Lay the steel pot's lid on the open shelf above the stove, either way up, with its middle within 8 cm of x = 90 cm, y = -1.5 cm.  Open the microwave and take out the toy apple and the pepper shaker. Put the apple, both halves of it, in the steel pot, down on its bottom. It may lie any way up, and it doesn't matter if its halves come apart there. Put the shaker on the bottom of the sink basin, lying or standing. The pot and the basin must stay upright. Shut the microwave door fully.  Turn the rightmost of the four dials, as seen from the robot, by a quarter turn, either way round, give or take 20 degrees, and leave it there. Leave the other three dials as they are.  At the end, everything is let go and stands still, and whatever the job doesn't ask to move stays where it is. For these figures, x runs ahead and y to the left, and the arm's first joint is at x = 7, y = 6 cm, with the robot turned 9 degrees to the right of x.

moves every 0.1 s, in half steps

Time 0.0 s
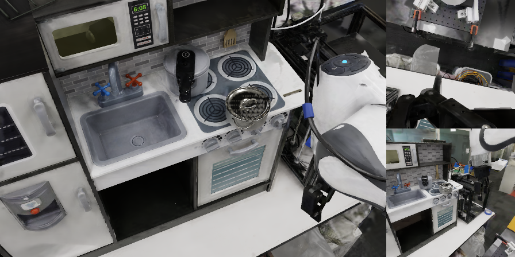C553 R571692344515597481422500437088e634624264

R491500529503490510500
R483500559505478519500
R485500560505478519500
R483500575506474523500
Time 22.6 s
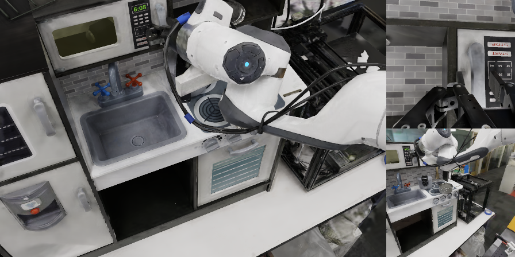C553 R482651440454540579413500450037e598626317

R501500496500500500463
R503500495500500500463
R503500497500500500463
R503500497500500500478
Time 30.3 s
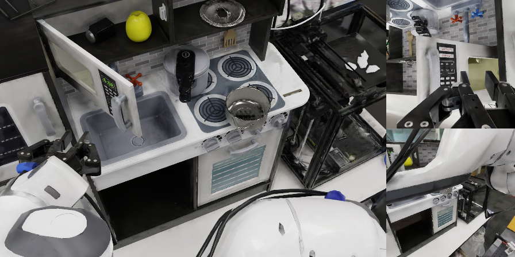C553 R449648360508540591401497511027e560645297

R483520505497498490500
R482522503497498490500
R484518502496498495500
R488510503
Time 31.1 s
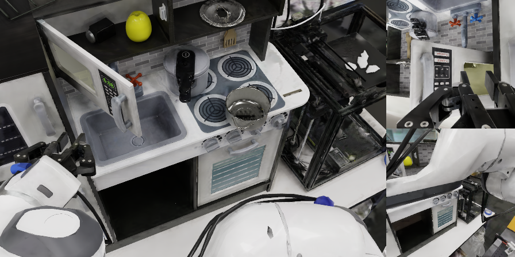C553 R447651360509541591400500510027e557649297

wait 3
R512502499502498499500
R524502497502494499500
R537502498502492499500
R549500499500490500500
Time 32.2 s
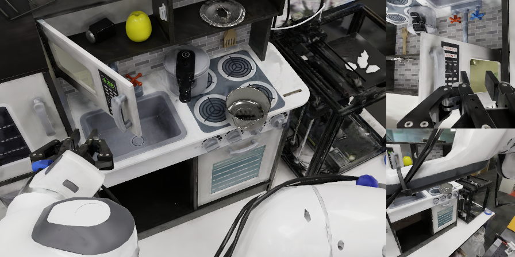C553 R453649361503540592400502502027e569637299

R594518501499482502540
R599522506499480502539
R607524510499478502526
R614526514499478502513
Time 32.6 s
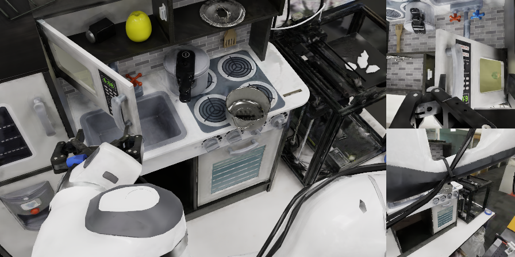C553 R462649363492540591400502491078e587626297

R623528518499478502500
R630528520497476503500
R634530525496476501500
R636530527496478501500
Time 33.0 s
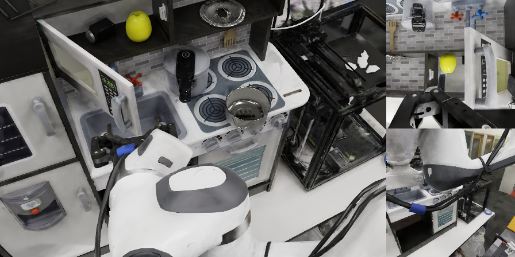C553 R473649368482539590402501480079e604620292

R622530520496482501500
R613532525496484501500
R606534531494482500500
R592532533494484500500
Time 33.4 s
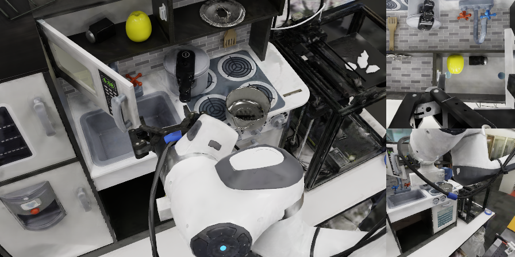C553 R486650374474539588404501471079e618618285

R562528545494488502500
R533524553496492501500
R498522552496494501500
R475518551
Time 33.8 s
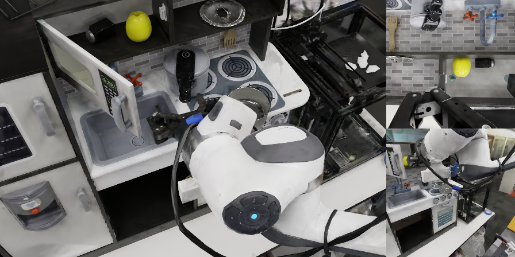C553 R493652383470540586406501466079e622618285

R457516526498498501500
R446512507
R440508487499502502500
R443506474
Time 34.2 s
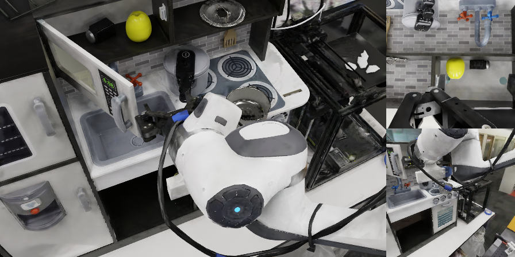C553 R486653384469541586406502465079e617618288

R446504463499508502500
R446506455499512504500
R442508449497514505500
R441510450497514505500
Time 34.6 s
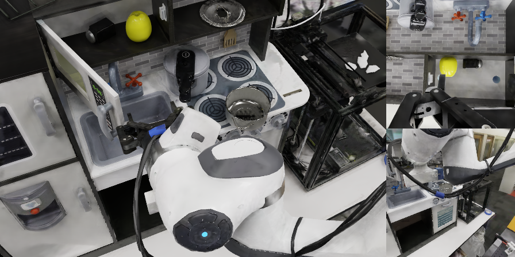C553 R479652376473540588405503469079e612618289

R451510466497512505500
R456512475495510505500
R462510482497510505500
R466510482497510505500
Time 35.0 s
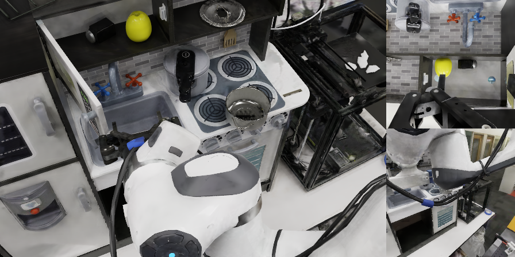C553 R473653372476540588404503473079e606619292

R471510485497508505500
R473508487498506507500
R476508490498506507500
R478508489499506504500
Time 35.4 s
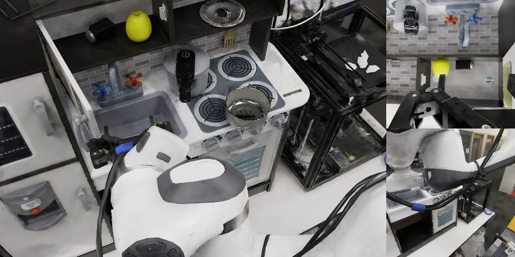C553 R470653370478541589403502474079e603620293

R480508487499506504500
R478508487499506504500
R480508489499506504500
R486508494499506504500
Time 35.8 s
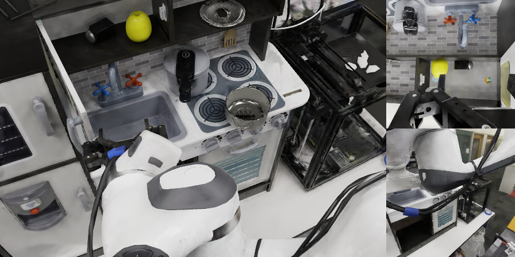C553 R468653368479541589403503476079e601620294

R489508497499504504500
R491506498500504506500
R495506497500504506500
R495506497499504504500
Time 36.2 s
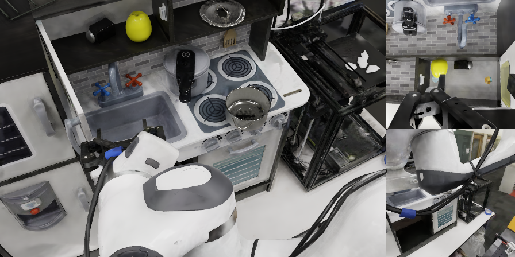C553 R467653368480541589403502477079e599621294

R495506497
R496504499
hold
hold
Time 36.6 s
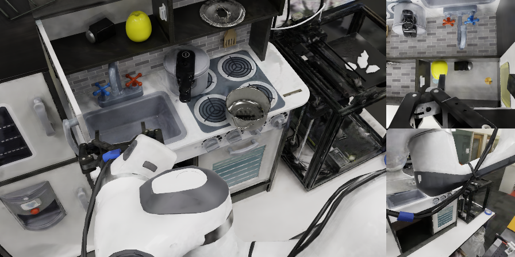C553 R467654367480541589402501478079e599621295

hold
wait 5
R528498517
R553496533
R560496535
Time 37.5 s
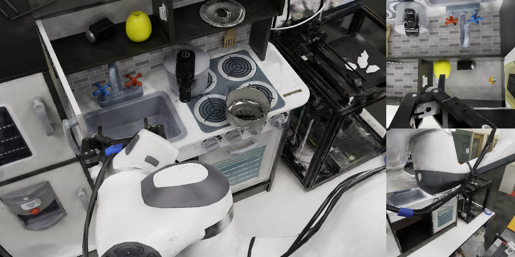C553 R468653371481541590402500480079e599621295

R559494550500500500500
R500500500
R500500500
R496500499
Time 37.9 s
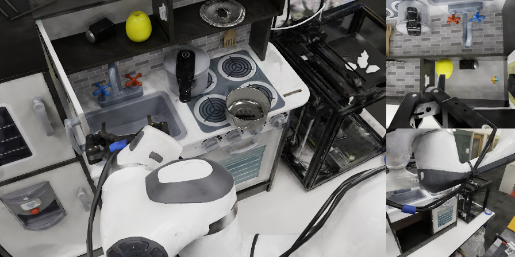C553 R469653371482540590402500480079e600621295

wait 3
R526500503
R554500506
R576498519
R596496532498502501500
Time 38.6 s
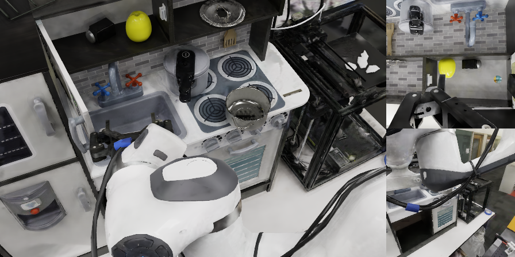C553 R471653372482540590402501480079e601620294

R590496556
R575496575497504503500
R556496590495504504500
R536494608493506506500
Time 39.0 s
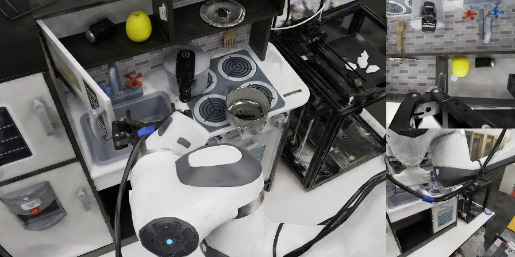C553 R480652378484539591402501482079e607619291

R521492627493508506500
R506492650494510508500
R494490643494508508500
R481490636496504509500
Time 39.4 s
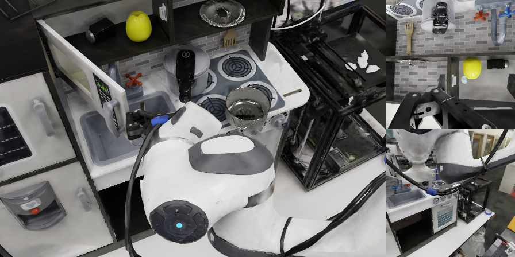C553 R487653383489541590401501487079e609619290

R458488655496504509500
R446488643496502509500
R435488634496500509500
R424488625497498511500
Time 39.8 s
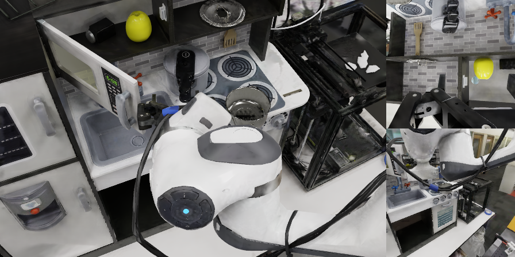C553 R492653388492541591400501491078e611619290

R414488617497496511500
R408488610497494511500
R403488606497492511500
R399488600497492511500
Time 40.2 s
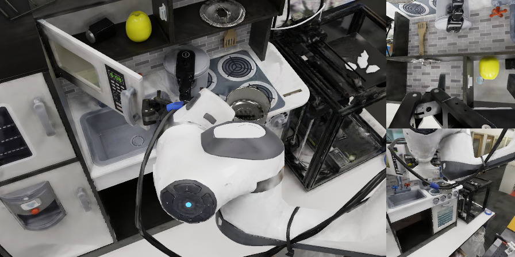C553 R494653390494541591400501493078e611619290

R397488599497490511500
R394488596497490511500
R393488594497490511500
R391488592497490511500
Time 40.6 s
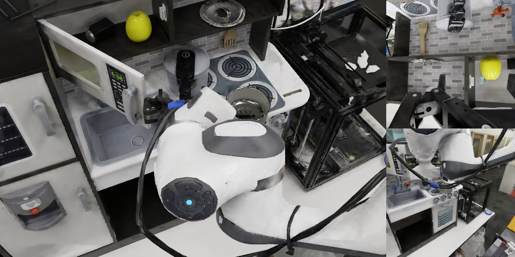C553 R495653390494541591400501493078e611619290

R391488592497490511500
R391488592497490511500
R500500500500500500500
hold
R504500491
R504500491
R504500493
R507500494
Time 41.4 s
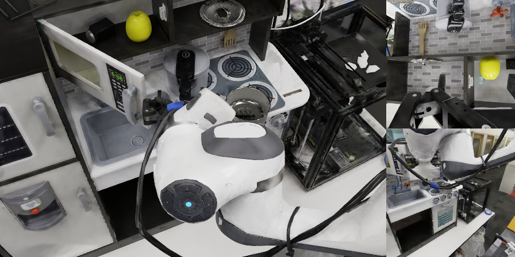C553 R495653390494541591400502493079e611618290

R507500496
R507500496
R505500496
R505500496
R505500496
R509498495500494500500e520498490
R521496494502480501500e552496477
R535496490502466501500e584498466
R544500488502462501500e596498463
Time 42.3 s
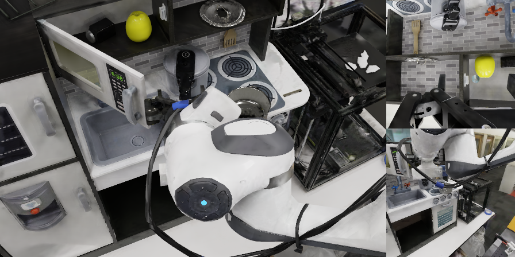C553 R495652390486541590401500485079e615618289

R544504486500472500500e580500467
R535506482499482498500
R517506481501488496500
R505508486501492496500
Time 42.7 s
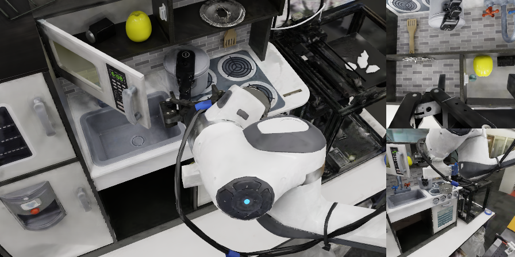C553 R500652389480540589402499478079e622618286

R500508492501492498500
R501506496501494498500
R503502497
R506500498
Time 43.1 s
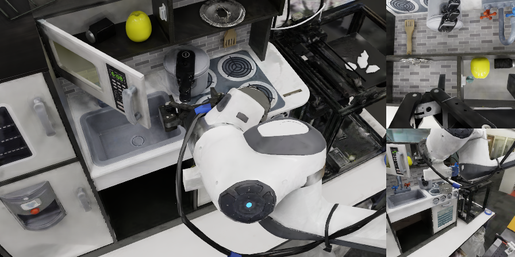C553 R500653388478540589403500476079e623618286

R506496498
R504496499
hold
hold
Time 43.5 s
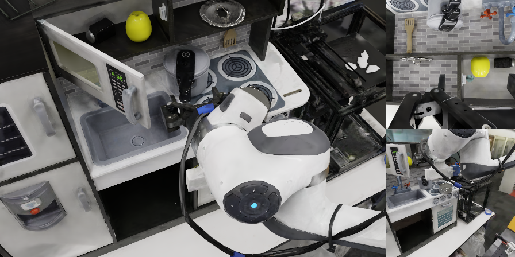C553 R500652388478540589403500476079e624618285

hold
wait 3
R488504530500498500500
R477504558500496500500
R475506559
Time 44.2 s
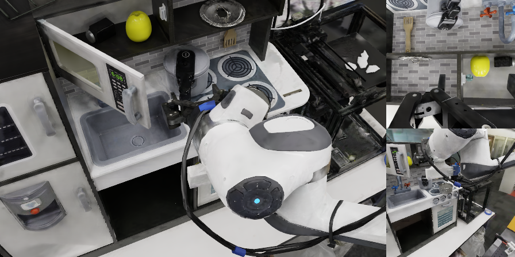C553 R500652390476540589403500474079e623618286

R463508577
R452506588498496499500
R439500573
R436498553
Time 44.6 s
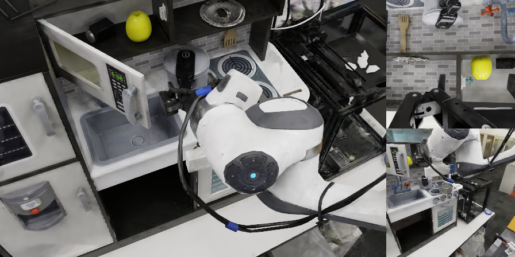C553 R498653399475541588404501472079e619618290

R433496521500502500500
R432496494
R430496474500506500500
R434496462500510500500
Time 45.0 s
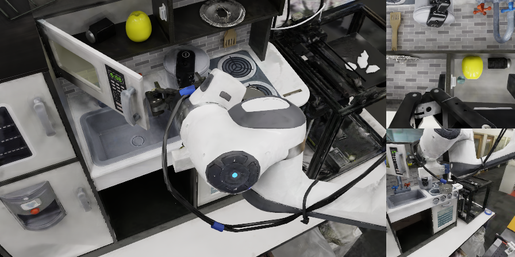C553 R492653398474540588404502471079e615618292

R429498453499512502500
R426500450497514505500
R423502453497514505500
R421504455495514504500
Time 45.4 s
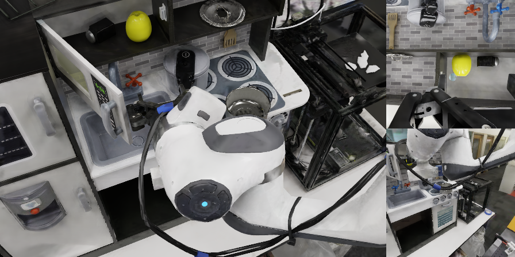C553 R483652388477539589403503474079e610619293

R423506461495514504500
R427508468495514504500
R431510475493512504500
R436512478493512504500
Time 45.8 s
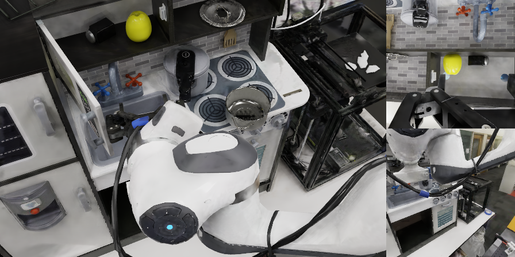C553 R475651382480538590403503477079e604620294

R439510482493512504500
R440510479493512504500
R453512486493510504500
R463512494493508504500
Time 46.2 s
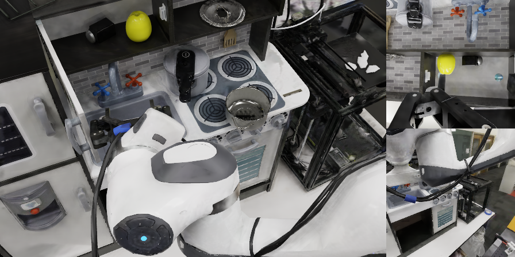C553 R470651379481539590402503479079e600621296

R492512510493508504500
R514510519495508504500
R527510524495508504500
R524510520495508504500
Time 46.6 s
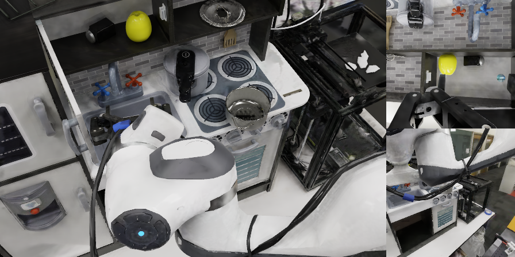C553 R471651381483539591402503480079e599621296

R527510515495506504500
R528510511495504504500
R529512509495502504500
R529512509495502505500
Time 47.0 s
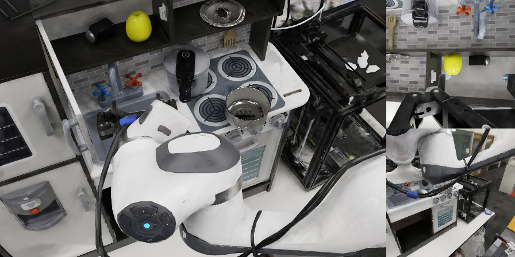C553 R474651384484539591402503481079e600621296

R529512507495502504500
R527510507495502504500
R524510506495502504500
R520510505493502504500
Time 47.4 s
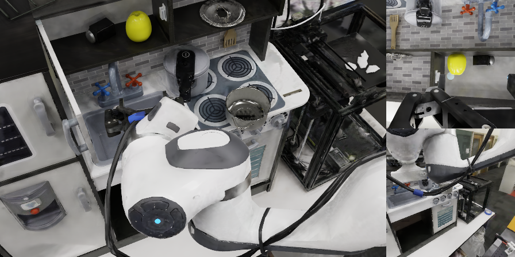C553 R477651385484538591402503481079e603620296

R515512502493502504500
R510512499493502504500
R507512496493502504500
R507512496493502504500
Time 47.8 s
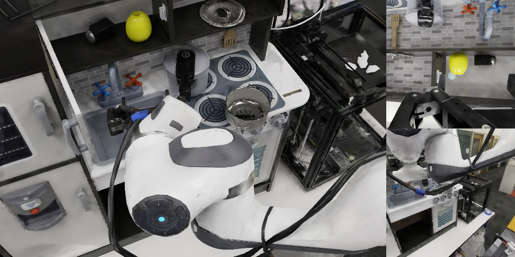C553 R477651385484539591402503481079e603620295

R507512496493502504500
R505510496495502504500
R503508497
R501504498
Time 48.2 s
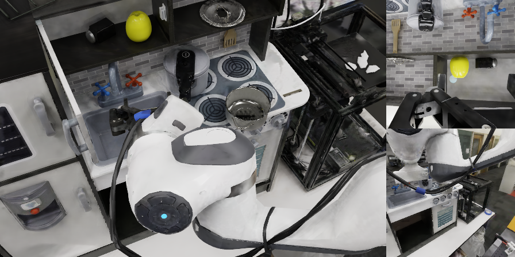C553 R478653385484541590402501482079e604620295

hold
hold
hold
hold
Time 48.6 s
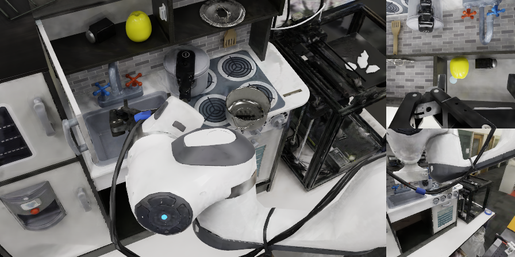C553 R478653385484541590402500482079e604620295

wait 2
R510498528
R518498557500502500500
R526498580
R520496594500504500500
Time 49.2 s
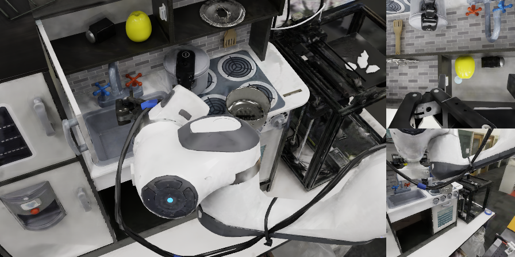C553 R480652391485541590401499484079e604620296

R511498599500504500500
R498498592499504498500
R476498594498504499500
R457496599498506499500
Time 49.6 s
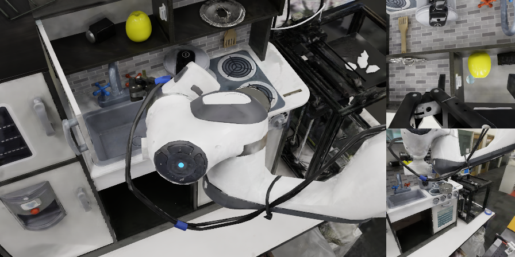C553 R486652404487541590401496488079e603620299

R446498596498506499500
R436500601496508501500
R431504604496510501500
R439504585498508499500
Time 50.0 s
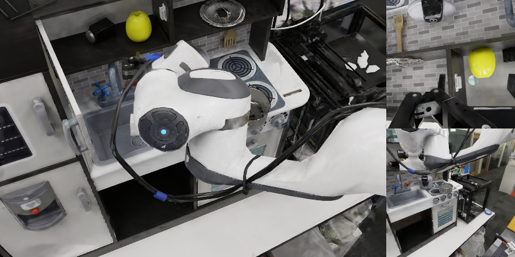C553 R482651415490543590401493492079e596623305

R439506585498510499500
R439506581497510497500
R448504566497508497500
R449506564499508496500
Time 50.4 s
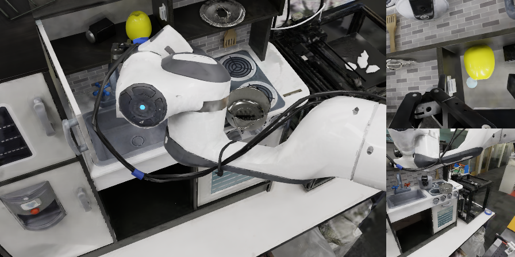C553 R476652426492544589401491496079e587629313

R454508558499508496500
R457508553499508496500
R462508544499506496500
R465508539498506494500
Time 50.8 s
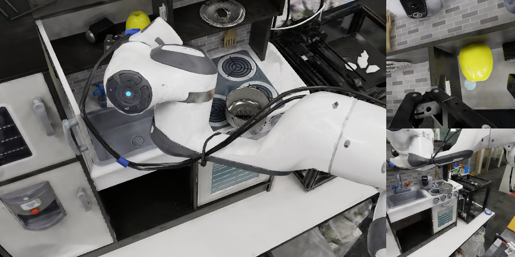C553 R472653432494545589401489499079e581633317

R468508534500504494500
R469506531500504494500
R471508529500504494500
R473508528498504494500
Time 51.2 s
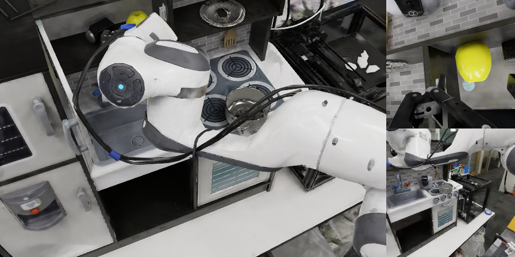C553 R470653435496545589401489501079e578636320

R472510526498504494500
R473508524500504494500
R476508519500502494500
R478510512500502494500
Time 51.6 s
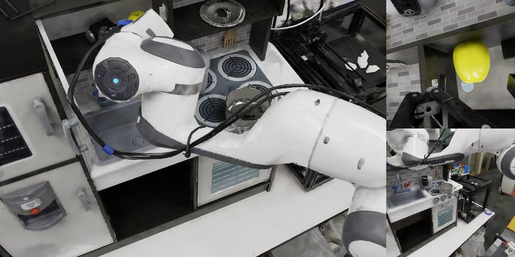C553 R469653437496545589401488502079e575639322

R484510509500502494500
R485508506500502492500
R485508506500502492500
R485504504
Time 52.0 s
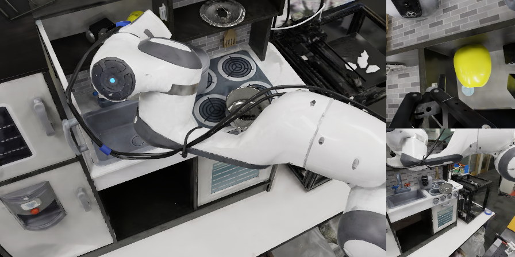C553 R469655438498546589400491503079e574641323

R484494502
R490484503
R498480501
R502482501
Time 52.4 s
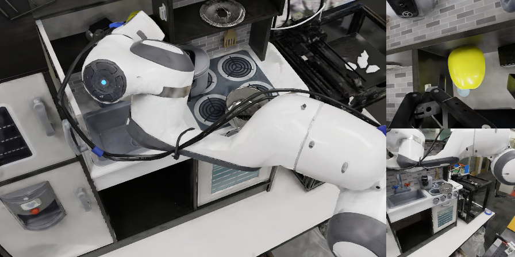C553 R466655438499546589400492503079e571643323

R504490501
R504498501
R504504499
R503504497
R503504497
R503504497
R503504497
R503504497
R503504497
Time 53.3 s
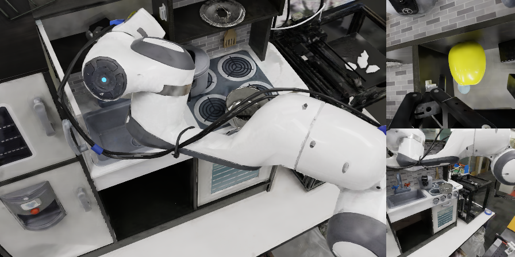C553 R467653438499545589400492503079e571643323

R503504497
R501500498
R501498498
R501496498
R501496498
R501508518
R500518537
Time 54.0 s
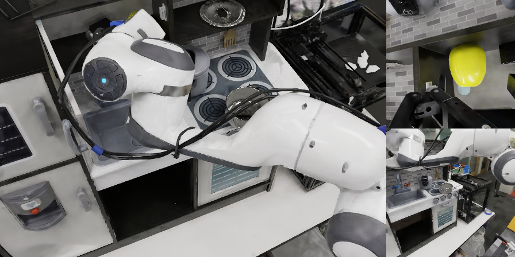C553 R467654439499546589400492503079e571643324

R500526554
R495534566
R487532564
R481524559
